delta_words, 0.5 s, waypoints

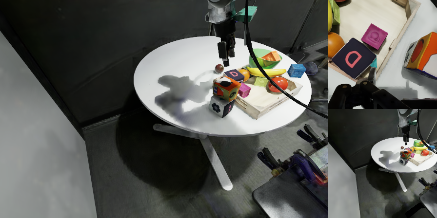R 250 369 618, 27 93 -23, -50 -6 -86, 88. Camera 571, -5 71 70, 100 8 0

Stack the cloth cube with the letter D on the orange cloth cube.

R right 59 down 56 away 64 tipaway 4 ccw 40 tipleft 16
